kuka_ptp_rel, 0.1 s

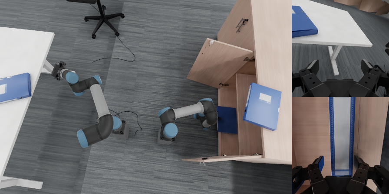R joints -248 6 76 -82 113 -90, 306 -889 100, 0 -100 0, 0 0 -100, 62. L joints -149 -105 113 -155 -63 -40, 321 724 948, 41 77 -49, 90 -27 34, 85. Camera -249 -66 2183, 33 4 -94, 13 -99 0

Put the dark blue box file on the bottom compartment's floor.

R: PTP_REL {A1 0.60, A2 -1.82, A3 2.66, A4 1.52, A5 0.53, A6 1.01}
R: GRIP(64.3)
L: PTP_REL {A1 1.33, A2 -1.75, A3 0.67, A4 1.80, A5 1.90, A6 1.27}
L: GRIP(85.0)
